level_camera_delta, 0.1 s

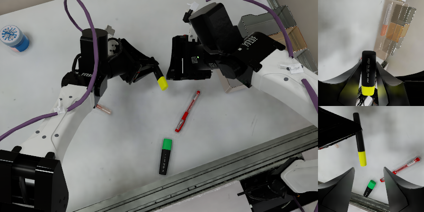R 50 607 248, -49 81 32, 87 44 21, 50. L -21 658 296, 66 55 52, 44 -84 32, 23. Camera 753, 0 97 25, 100 0 0

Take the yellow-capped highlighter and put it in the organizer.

R496501495499497501501 L514482503514511489477
